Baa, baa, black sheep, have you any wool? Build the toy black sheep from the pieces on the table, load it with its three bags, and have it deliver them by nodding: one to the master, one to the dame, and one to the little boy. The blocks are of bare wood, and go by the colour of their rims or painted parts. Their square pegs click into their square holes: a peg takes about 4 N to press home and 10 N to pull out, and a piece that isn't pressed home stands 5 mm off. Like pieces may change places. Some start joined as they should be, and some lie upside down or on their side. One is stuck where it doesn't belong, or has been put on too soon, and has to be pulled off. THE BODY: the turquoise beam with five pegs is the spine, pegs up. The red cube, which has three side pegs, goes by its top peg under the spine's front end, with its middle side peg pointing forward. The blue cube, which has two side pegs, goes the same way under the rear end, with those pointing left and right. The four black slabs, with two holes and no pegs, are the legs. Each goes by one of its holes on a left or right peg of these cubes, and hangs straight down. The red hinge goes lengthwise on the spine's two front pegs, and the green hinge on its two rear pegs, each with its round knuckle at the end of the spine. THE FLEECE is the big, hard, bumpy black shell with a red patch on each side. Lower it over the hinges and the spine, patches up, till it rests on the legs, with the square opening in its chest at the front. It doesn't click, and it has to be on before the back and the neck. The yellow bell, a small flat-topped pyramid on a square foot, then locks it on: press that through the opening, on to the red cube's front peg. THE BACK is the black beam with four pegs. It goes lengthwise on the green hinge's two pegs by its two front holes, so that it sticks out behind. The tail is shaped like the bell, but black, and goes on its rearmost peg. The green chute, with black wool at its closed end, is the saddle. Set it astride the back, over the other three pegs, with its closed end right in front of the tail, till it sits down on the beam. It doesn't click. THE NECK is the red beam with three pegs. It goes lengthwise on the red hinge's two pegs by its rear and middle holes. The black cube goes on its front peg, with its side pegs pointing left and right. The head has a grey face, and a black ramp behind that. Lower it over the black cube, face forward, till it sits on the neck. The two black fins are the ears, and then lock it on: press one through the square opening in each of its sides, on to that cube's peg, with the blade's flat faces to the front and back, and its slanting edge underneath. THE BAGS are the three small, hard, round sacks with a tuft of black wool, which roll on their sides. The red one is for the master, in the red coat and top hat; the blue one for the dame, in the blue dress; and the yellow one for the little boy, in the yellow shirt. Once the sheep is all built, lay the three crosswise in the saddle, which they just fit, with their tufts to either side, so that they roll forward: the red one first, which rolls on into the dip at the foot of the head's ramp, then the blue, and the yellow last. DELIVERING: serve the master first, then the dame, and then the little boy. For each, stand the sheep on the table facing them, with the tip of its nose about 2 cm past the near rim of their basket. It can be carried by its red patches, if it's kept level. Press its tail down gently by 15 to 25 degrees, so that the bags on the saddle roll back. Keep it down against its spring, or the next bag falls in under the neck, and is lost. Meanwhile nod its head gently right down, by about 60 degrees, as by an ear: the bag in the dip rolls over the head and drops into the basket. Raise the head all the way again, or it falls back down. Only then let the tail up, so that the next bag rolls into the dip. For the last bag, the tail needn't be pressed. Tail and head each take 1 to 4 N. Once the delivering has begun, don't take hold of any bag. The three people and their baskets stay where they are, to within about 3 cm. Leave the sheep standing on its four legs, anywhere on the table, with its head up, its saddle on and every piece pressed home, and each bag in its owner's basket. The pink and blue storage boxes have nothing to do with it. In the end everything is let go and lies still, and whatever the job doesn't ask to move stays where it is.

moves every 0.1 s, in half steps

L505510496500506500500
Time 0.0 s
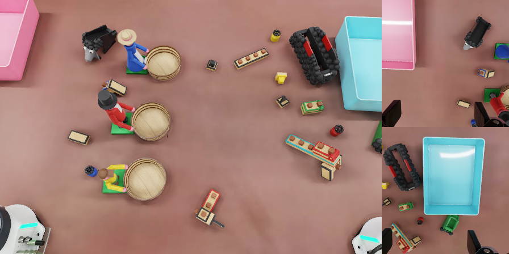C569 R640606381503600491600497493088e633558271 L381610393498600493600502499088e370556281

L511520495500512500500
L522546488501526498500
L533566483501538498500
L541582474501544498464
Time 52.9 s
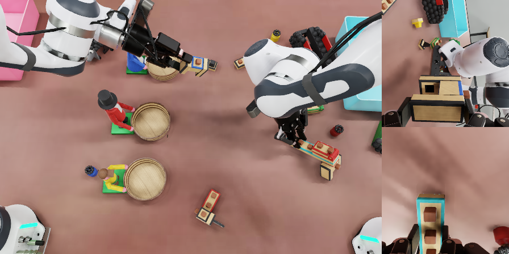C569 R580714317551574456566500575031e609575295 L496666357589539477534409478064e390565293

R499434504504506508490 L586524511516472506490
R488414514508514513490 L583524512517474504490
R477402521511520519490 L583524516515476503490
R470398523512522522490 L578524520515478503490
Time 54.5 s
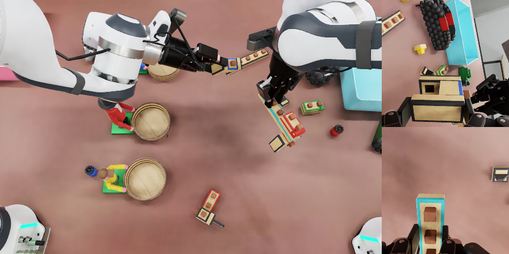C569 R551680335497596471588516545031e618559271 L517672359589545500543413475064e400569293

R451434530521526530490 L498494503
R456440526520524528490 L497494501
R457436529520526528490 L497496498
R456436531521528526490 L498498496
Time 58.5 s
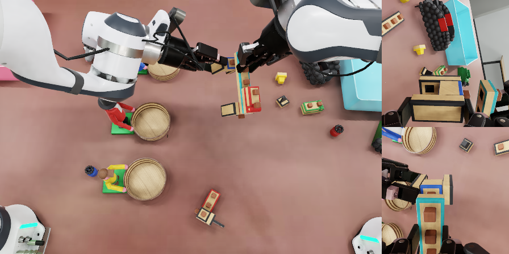C569 R530659349461592500589538523031e619555258 L517671359590544500543413475064e399569293

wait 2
L503498502501502503490
L506494502499502504490
L508490503500504507490
L508488503499504509490
L506490502499504509490
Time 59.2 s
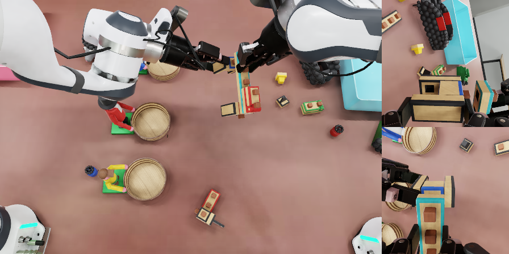C569 R530659349461592500589538523031e619555258 L518670359589545499543413475064e400569293

L503492502500502507490
L502494501503502507490
L499494502503502507490
L499494502502502508490
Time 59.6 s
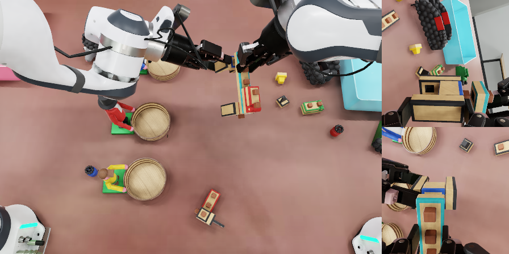C569 R530659349461592500589538523031e619555258 L519669359589545498543414474064e400568292

L499492502500502507490
L499494502500500507490
L499496502501500506490
L497498501501500506490
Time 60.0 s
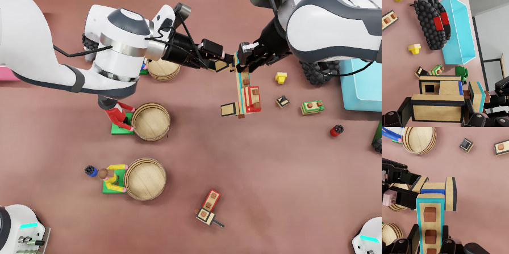C569 R530659349461592500589538523031e619555258 L520668358589545498543414474064e400568292

L497498501501502506490
L496498502501502506490
L496498502501502506490
hold
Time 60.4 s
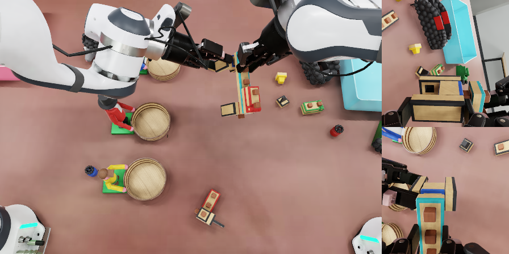C569 R530659349461592500589538523031e619555258 L520668358589546498544414474064e400568292

hold
hold
hold
hold
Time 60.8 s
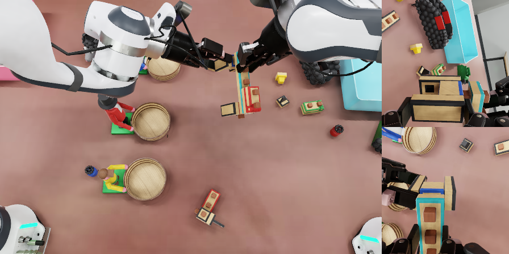C569 R530659349461592500589538523031e619555258 L519667359588547498545415473064e400568292

hold
hold
hold
L503500499
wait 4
R501500498 L502498501
hold
L503498499
L503496499
L503496499
L504494498
L504494498
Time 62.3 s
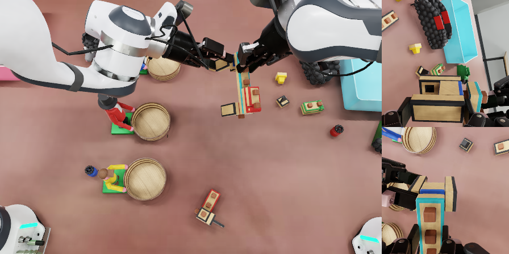C569 R530660349461592500589538523031e619555258 L520667358588547498545415473064e400568291

R501502498 L504494498
L502494497
R499504497 L502492497
R498506499 L504490498
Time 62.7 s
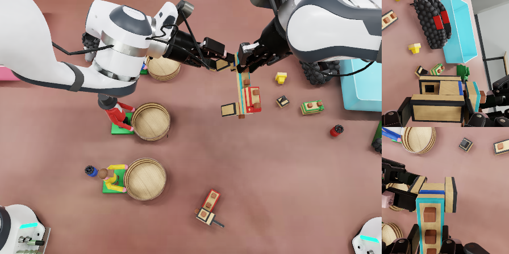C569 R530660349461592500589538523031e619555258 L520667358588548498545415473064e400568291

R498506499 L505486496
R496508499 L506484494
R496510499 L508480496
R494512498 L509478494
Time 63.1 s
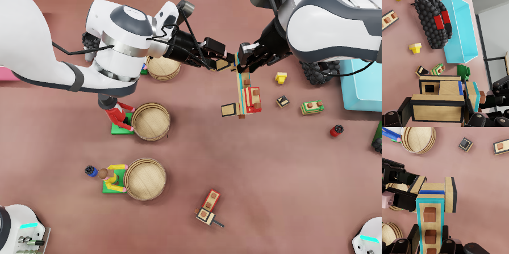C569 R530660349461592500589538523031e619555258 L521666358588548498546415473064e400568291

R493514500 L512476493502498497490
R493516500 L512474493
R491518499497500501490 L513472492503500495490
R490520501 L514468493504502493490
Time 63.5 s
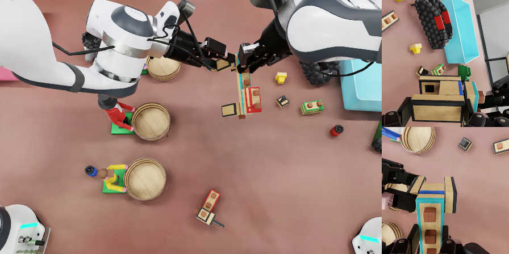C569 R530660349461592499589538523031e619555258 L521666358587549499547416473064e400567291

R490522501 L517468492502504489490
R488524499 L517468492501506488490
R487524501 L517466492496506488490
R487526501 L518464491493506488490
R486528500 L519462489492506490490
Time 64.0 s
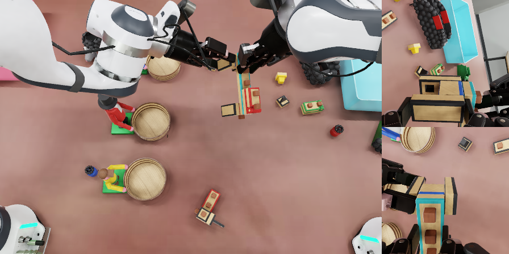C569 R530660349461592499589538523031e619556258 L521666358587549498546416473064e400567290

R484530502 L520458487491504492490
R484532502 L522456488494502494490
R484534502 L523452487496502495490
R484536502 L525448488502500494490
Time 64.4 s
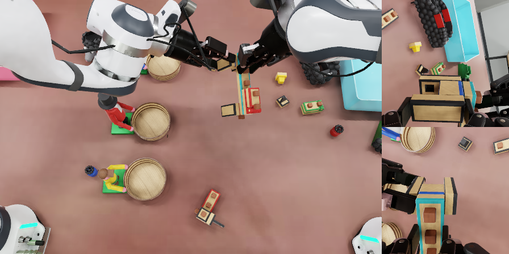C569 R530660349461592499589538523031e619556259 L521666358587550497548416474064e400567290

R482536502496500502490 L528446487506500492490
R482538502 L530444487506500487490
R480540501 L532440485508502484490
R480540501 L533438483506502480490
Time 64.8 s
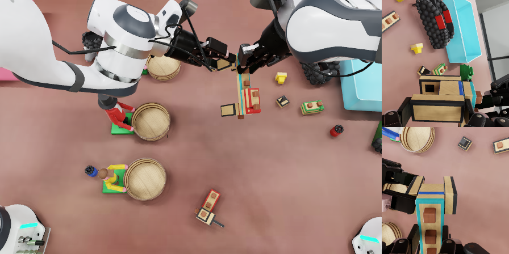C569 R531661349461592499590538523031e619556259 L521666358586551499548417472064e400567290

R500500500500500500490 L500500500500500500490
L500500500500500500490
hold
hold
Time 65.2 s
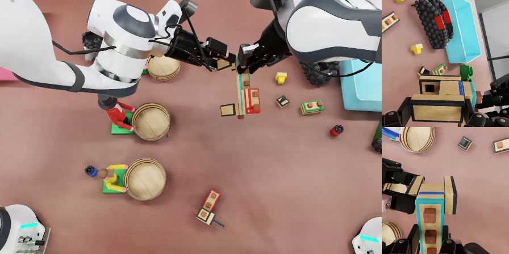C569 R531661349461592499590538523031e619556259 L521666358586551499548417471064e400567290

hold
L500500500500500500514
L500500500500500500514
L500500500500500500514
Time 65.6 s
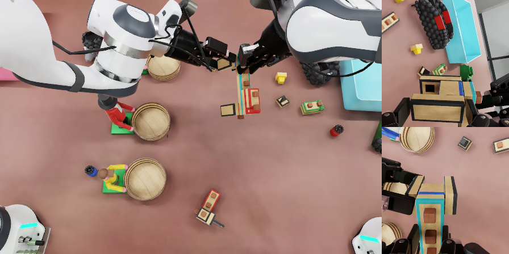C569 R531661349461592499590538523031e619556259 L521666358586551499548417471074e401567290

L500500500500500500508
hold
L497504498
L497504498
L497504498
L496504499
L496504499
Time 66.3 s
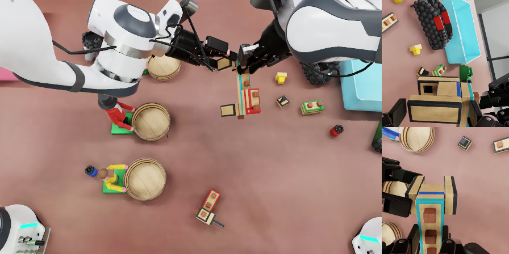C569 R531661349461592499590538523031e619556259 L522665358586551499548417471077e400567290

L496504499
L484496499
L472488498
L451470498
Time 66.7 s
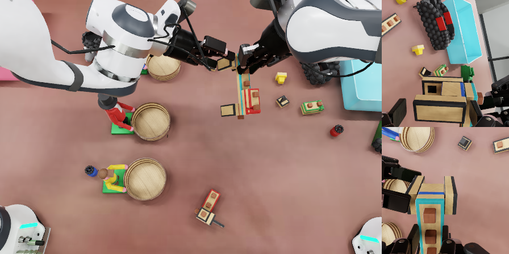C569 R531661349461592499590538523031e619556259 L520666359586551500549418471077e399567290

L430452494
L427446490
L431446485
R499504497498506499490 L452460482
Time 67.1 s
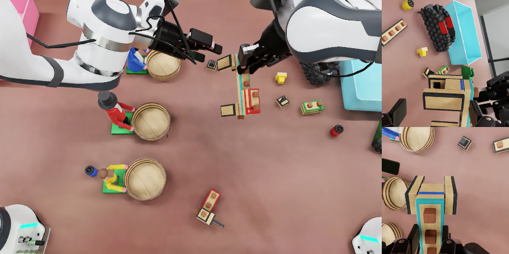C569 R531661349461592499590538523031e619556259 L511661361586552501550418471077e395563287

R498508492496510499490 L472474481
R497520479489522495490 L488486482
R498532467484534494490 L496490485
R496542459479542491490 L498492492
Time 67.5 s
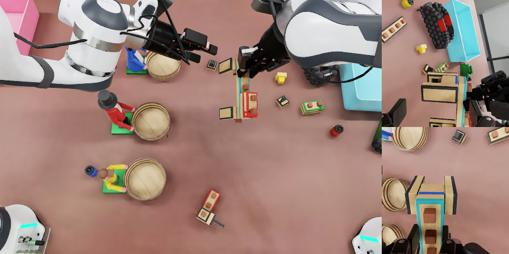C569 R531663346463593497592537512031e619556259 L509659358586551499549418471077e393561284

R495546453479548491490 L497492498
R495548453481550490490 L500494500
R493548452481550490490 L501496498
R495548453479550491490 L504498498
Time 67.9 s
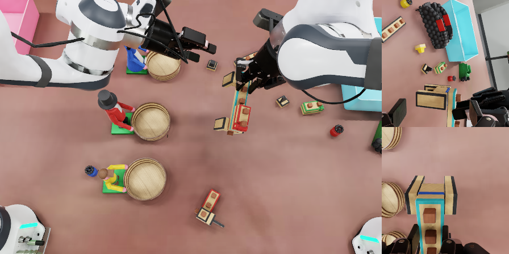C569 R530670339467594495594532485031e618556258 L508658358586551499548417471077e392561284

R494548455478552490490
R494550458478552490490
R492552458478552490490
R490554460479550491490 L498502503
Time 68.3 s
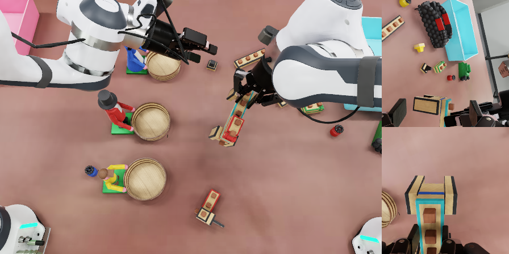C569 R530676332470595491588524458031e618556258 L508658358586551498548417471077e392561283

R490554460479550491490 L498502503
R490556460479550491490
R490558460478550490490
R490560465478552490490
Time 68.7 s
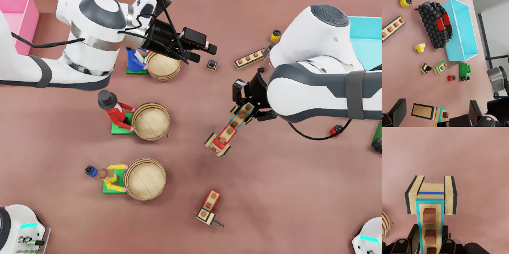C569 R530683326473595487576513436031e616556261 L508658358586551498548417471077e392561283

R489562469477552492490
R490566479478550493490
R491570489478550493490
R491554496484536494490
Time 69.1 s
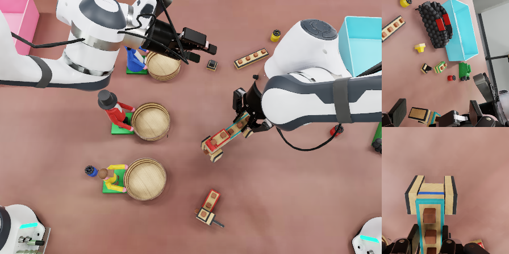C569 R530692323473595483558502419031e615558266 L508658358586551498548417471077e392561283

R491550499489526495490
R491544503492520497490
R489534505496514499490
R488528504497510501490
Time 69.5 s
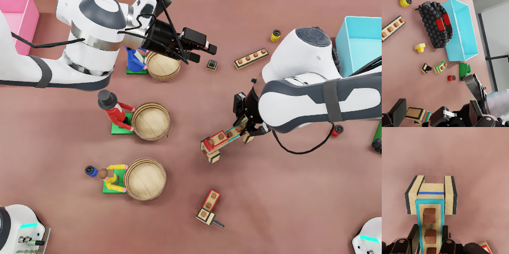C569 R530698322473595482551498414031e613560271 L508658358586551498548417471077e392561283

R488524504498506499490
R488522504
R488522504
R487520506
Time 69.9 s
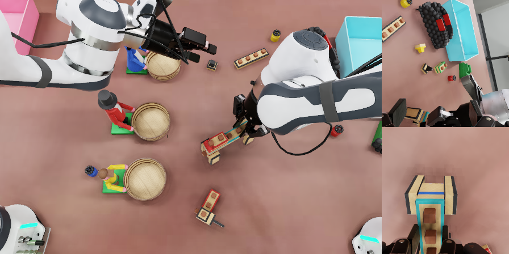C569 R530700322474595481550497414031e613561273 L508658358586551499548417471077e392561283

R487520506
R487518506
R487518506
R487516506
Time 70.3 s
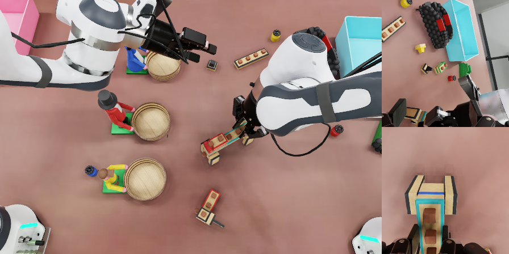C569 R530702322474595481550497414031e612561274 L508658358586551499548417471077e392561283

R487516506
R487514506
R487514506
R487512506
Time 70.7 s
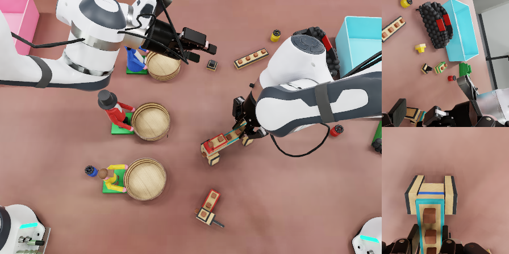C569 R530703322474595481550497414031e612562275 L508658358586551499548417471077e392561283

R487510506
R487510506
R487510506
R488510504
R491508503
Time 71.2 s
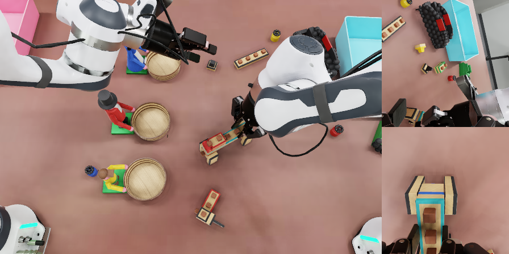C569 R529704323474595482549497413031e611562276 L508658358586551499548417471077e392561283

R493508500
R496508499
R498508499
R498508499
R500502500
R500498500
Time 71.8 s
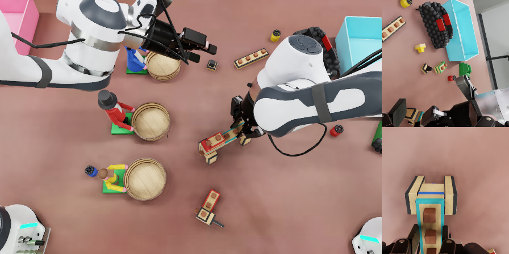C569 R529704323474595482549497413031e611563276 L508658358586551499548417471077e392561283

R500498500500500500514
R500498500500500500514
R500498500500500500514
R500498500500500500510
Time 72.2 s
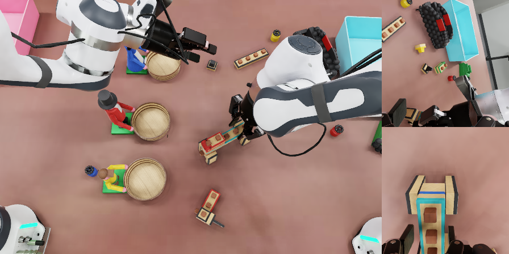C569 R528704323473595482549497413044e611563276 L508658358586551499548417471077e392561283

R503498499
R504496501
R506496499
R504496498
R504496498
R504496498
R504496498
R504496498
R504496498
R507486500
R509476501
R516452506
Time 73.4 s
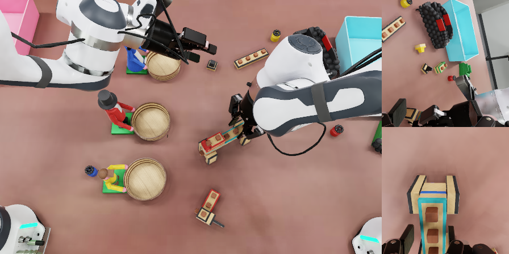C569 R528703323473595482549497413044e612562275 L508658358586551499548417471077e392561283

R523430508
R546420518502506494508
R563420528503510492508
R571430528504514491508
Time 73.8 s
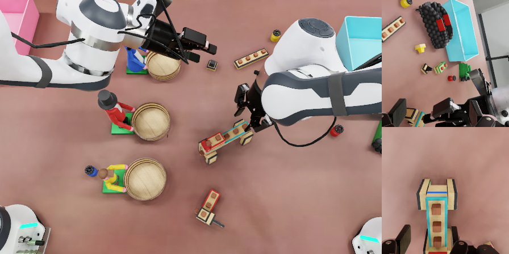C569 R533693327475595484547497412052e615559269 L508658358586551499548417471077e392561283

R584462525505514489500
R595494522504514486500
R604516521504514486500
R585520513502510489500
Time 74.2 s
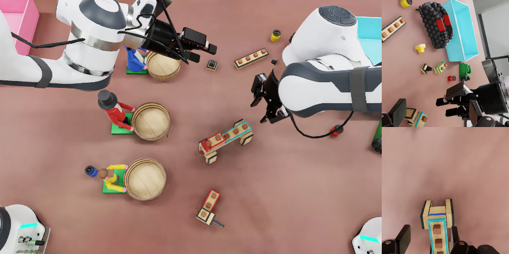C569 R545691332479597487540497409052e618557264 L508658358586551499548417471077e392561283

R583522516502512489500
R582522521505512489500
R590524526508514488500
R575520521506510492500
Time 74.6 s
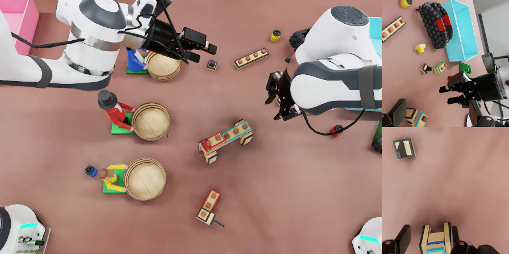C569 R556694336484598489535495406052e619557264 L508658358586551499548417471077e392561283

R578520520506510492500
R581522523507512490500
R590526526508514488500
R574522518506510492500
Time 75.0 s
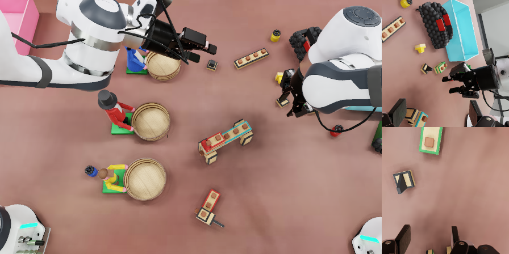C569 R567697340488599492529496405052e621557265 L508658358586551499548417471077e392561283

R574524518506510492500
R577526522506510492500
R586530526507512490500
R571526520506510492500
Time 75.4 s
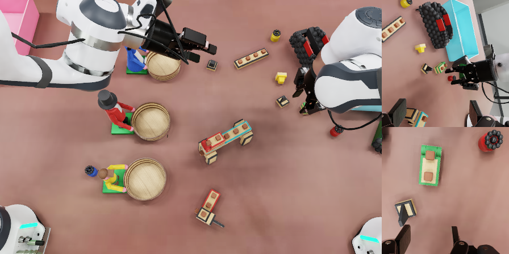C569 R579700344493600495524497403052e622557266 L508658358586551499548417471077e392561283

R564528519504510493500
R556530518504510493500
R554530516503510495500
R548530515503508495500
